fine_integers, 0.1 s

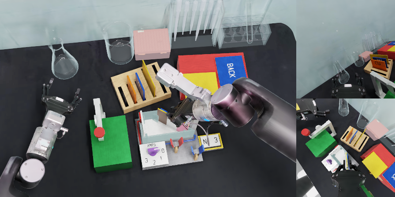R 497 -51 120, 32 44 -84, 80 -60 -1, 16. L 579 251 128, 96 -26 -8, -27 -89 -36, 69. Camera 96 35 1084, 42 -2 -91, -4 -100 0
49676,-5074,12028,-24949,-12343,-7268,1589,57904,25058,12819,-21435,7073,-20836,6940

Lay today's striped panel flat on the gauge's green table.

48521,-6550,12133,-24931,-13486,-6353,1692,57904,25058,12819,-21435,7073,-20837,6940
